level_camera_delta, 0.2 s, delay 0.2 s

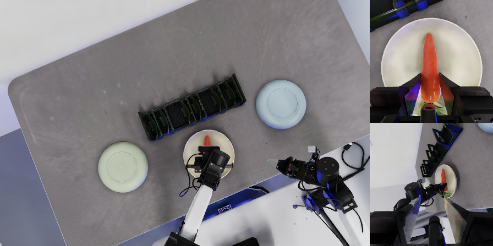R 276 1188 -11, -85 43 31, 41 90 -15, 45. L 70 1365 -3, -1 95 32, 100 1 0, 35. Camera 1393, -1 99 10, 100 1 0

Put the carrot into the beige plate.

R500500500500500500499 L501504500500501499465
